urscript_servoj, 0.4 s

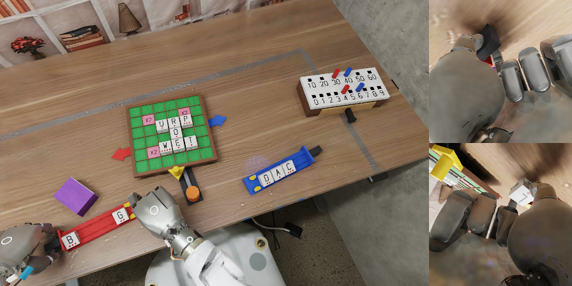R joints -64 -19 -58 -106 -96 -35 11, 410 116 30, 49 7 -87, -86 -11 -50, 30, tips -62 -144 230, -60 -183 231, -30 -138 133, -6 -138 135, 8 -150 123. L joints 99 58 -14 -117 40 -1 -14, 393 350 22, 0 0 -100, 99 14 0, 15, tips -60 153 217, -62 179 220, -35 150 122, -17 156 123, 5 158 114. Camera 173 11 783, 41 -15 -90, -35 -94 0
servoj([-1.1112, -0.3342, -1.0208, -1.8575, -1.6739, -0.6189, 0.1877]) # right
rq_move(174) # right
set_thumb([-0.062, -0.144, 0.230]) # right
set_index([-0.060, -0.183, 0.231]) # right
set_middle([-0.030, -0.138, 0.133]) # right
set_ring([-0.006, -0.138, 0.135]) # right
set_little([0.008, -0.150, 0.123]) # right
servoj([1.7208, 1.0046, -0.2399, -2.0465, 0.6905, -0.0165, -0.2374]) # left
rq_move(213) # left
set_thumb([-0.060, 0.153, 0.217]) # left
set_index([-0.062, 0.179, 0.220]) # left
set_middle([-0.035, 0.150, 0.122]) # left
set_ring([-0.017, 0.156, 0.123]) # left
set_little([0.005, 0.158, 0.114]) # left

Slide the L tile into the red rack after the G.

servoj([-1.1011, -0.2993, -1.0343, -1.8249, -1.6895, -0.6256, 0.1904]) # right
rq_move(195) # right
set_thumb([-0.063, -0.143, 0.231]) # right
set_index([-0.060, -0.184, 0.231]) # right
servoj([1.7208, 1.0046, -0.2399, -2.0464, 0.6905, -0.0156, -0.2374]) # left
rq_move(227) # left
